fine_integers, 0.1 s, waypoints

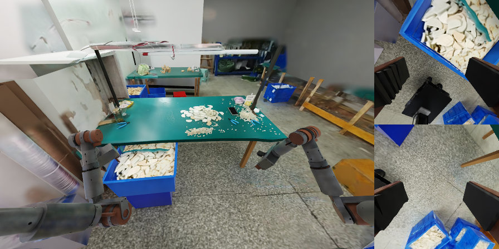R 575 -439 165, 26 3 -96, 64 -76 15, 72. L 568 450 163, 25 0 -97, 64 -75 17, 72. Base. Camera 150 -2 781, 79 0 -61, 0 -100 -1
57470,-43918,16492,28581,10670,3978,7200,56793,44957,16309,28355,10622,3657,7174,0,0,0

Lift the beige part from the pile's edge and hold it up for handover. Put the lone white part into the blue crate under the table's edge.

57498,-43877,16517,28598,10670,3927,7200,56794,44961,16312,28353,10616,3739,7174,1215,-864,0
